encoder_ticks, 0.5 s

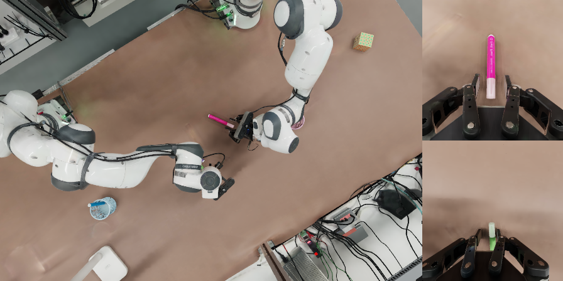R joints 30 55 16 -73 -16 126 37, 551 -28 12, -2 0 -100, 23 -97 0, 41. L joints 4 44 -33 -106 -19 119 135, 409 176 28, -60 -38 -71, -54 84 1, 40. Camera 476 29 1382, -4 2 -100, 53 85 0
2389,2668,2231,1213,1864,3484,2474,41,2089,2548,1677,842,1833,3399,3580,40

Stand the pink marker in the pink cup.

2394,2663,2224,1203,1860,3494,2483,36,2088,2560,1677,842,1833,3409,3583,40
